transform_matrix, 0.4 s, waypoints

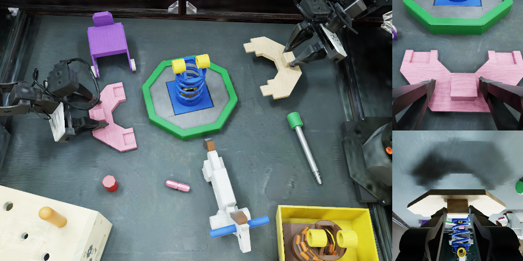R 243 -261 72, -18 62 -77, -96 -27 2, 30. L 103 180 26, 24 -75 -62, -95 -30 -1, 51. Camera -261 -11 699, 44 -4 -90, 1 -100 5
right matrix: 0.194 -0.964 -0.183 0.243 -0.740 -0.267 0.617 -0.261 -0.644 0.016 -0.765 0.072; gripper: 0.030
left matrix: 0.180 -0.954 0.239 0.103 -0.589 -0.299 -0.751 0.180 0.788 -0.006 -0.616 0.026; gripper: 0.051

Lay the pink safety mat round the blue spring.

right matrix: 0.194 -0.964 -0.184 0.243 -0.740 -0.267 0.617 -0.262 -0.643 0.017 -0.765 0.072; gripper: 0.000
left matrix: 0.177 -0.961 0.211 0.096 -0.581 -0.275 -0.766 0.183 0.794 0.013 -0.607 0.025; gripper: 0.052
